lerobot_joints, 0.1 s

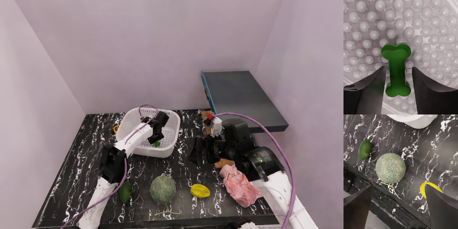R joints 20 62 77 -54 -23 13, 233 -145 308, 54 60 -60, 44 -80 -41, 76. L joints -33 145 133 -60 -27 -59, 488 59 44, 46 24 -85, 51 -86 3, 37. Camera -68 -53 856, 69 0 -73, -3 -100 -3
{"right_j1.pos": 19.9, "right_j2.pos": 61.9, "right_j3.pos": 76.8, "right_j4.pos": -54.3, "right_j5.pos": -22.8, "right_j6.pos": 13.2, "right_grip.pos": 88, "left_j1.pos": -32.9, "left_j2.pos": 145.2, "left_j3.pos": 132.6, "left_j4.pos": -60.1, "left_j5.pos": -26.8, "left_j6.pos": -58.7, "left_grip.pos": 43}

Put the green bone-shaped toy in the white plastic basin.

{"right_j1.pos": 19.9, "right_j2.pos": 61.9, "right_j3.pos": 76.8, "right_j4.pos": -54.3, "right_j5.pos": -22.8, "right_j6.pos": 13.2, "right_grip.pos": 88, "left_j1.pos": -32.9, "left_j2.pos": 146.8, "left_j3.pos": 131.3, "left_j4.pos": -57.7, "left_j5.pos": -25.2, "left_j6.pos": -57.5, "left_grip.pos": 0}
